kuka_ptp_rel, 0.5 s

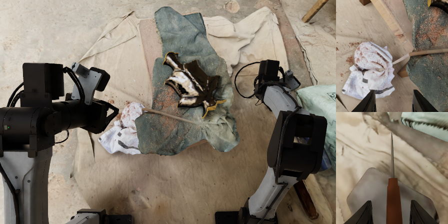R joints -10 117 76 -25 28 45, 432 -398 39, 26 -53 -80, -89 -46 1, 37. L joints -2 78 103 -85 24 13, 270 154 343, 44 -43 -79, -44 -87 24, 37. Camera 21 8 903, 39 0 -92, -3 -100 -1

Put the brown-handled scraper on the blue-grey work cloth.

R: PTP_REL {A1 0.01, A2 0.00, A3 0.16, A4 -0.14, A5 0.02, A6 0.02}
R: GRIP(35.8)
L: PTP_REL {A1 0.00, A2 0.00, A3 0.00, A4 0.00, A5 -0.07, A6 0.00}
L: GRIP(36.4)
